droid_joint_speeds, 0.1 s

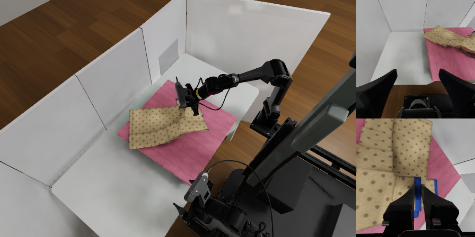R joints 38 99 -72 -13 40 -7, 362 -56 196, 45 18 -87, 75 -61 26, 12. L joints 1 0 -29 -1 69 3, 99 306 260, 78 2 -63, 1 -100 -2, 100. Camera 10 463 1116, 31 -41 -86, -80 -60 0

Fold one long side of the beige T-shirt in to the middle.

[-0.06, 0.10, 0.22, -0.01, -0.32, 0.02, 1.00, 0.00, 0.00, 0.00, 0.00, 0.00, 0.00, 0.00]
